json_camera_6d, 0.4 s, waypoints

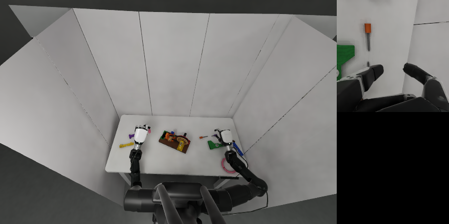R 400 179 1185, -31 -8 95, -13 -98 -13, 29, tips -8 125 177, -6 175 177, -9 119 109, -35 125 113, -59 129 105. L -182 116 1103, -1 -44 90, 42 -82 -39, 23, tips 7 127 180, 8 173 178, 12 121 112, 39 124 115, 64 129 106. Camera 1200, 1 -64 -77
{"right": {"position": [0.400, 0.179, 1.185], "rotation": [-0.942, 0.165, -0.293, -0.133, -0.983, -0.126], "gripper": 0.029, "thumb": [-0.008, 0.125, 0.177], "index": [-0.006, 0.175, 0.177], "middle": [-0.009, 0.119, 0.109], "ring": [-0.035, 0.125, 0.113], "little": [-0.059, 0.129, 0.105]}, "left": {"position": [-0.182, 0.116, 1.103], "rotation": [-0.905, -0.378, -0.194, 0.425, -0.816, -0.392], "gripper": 0.023, "thumb": [0.007, 0.127, 0.180], "index": [0.008, 0.173, 0.178], "middle": [0.012, 0.121, 0.112], "ring": [0.039, 0.124, 0.115], "little": [0.064, 0.129, 0.106]}}

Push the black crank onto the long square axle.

{"right": {"position": [0.400, 0.179, 1.185], "rotation": [-0.942, 0.165, -0.293, -0.133, -0.983, -0.126], "gripper": 0.034, "thumb": [-0.008, 0.125, 0.177], "index": [-0.006, 0.175, 0.177], "middle": [-0.009, 0.119, 0.108], "ring": [-0.035, 0.125, 0.113], "little": [-0.059, 0.129, 0.105]}, "left": {"position": [-0.081, 0.177, 1.108], "rotation": [-0.577, -0.710, -0.403, 0.807, -0.422, -0.413], "gripper": 0.000, "thumb": [0.007, 0.127, 0.180], "index": [0.008, 0.173, 0.178], "middle": [0.012, 0.121, 0.112], "ring": [0.039, 0.124, 0.115], "little": [0.064, 0.129, 0.106]}}
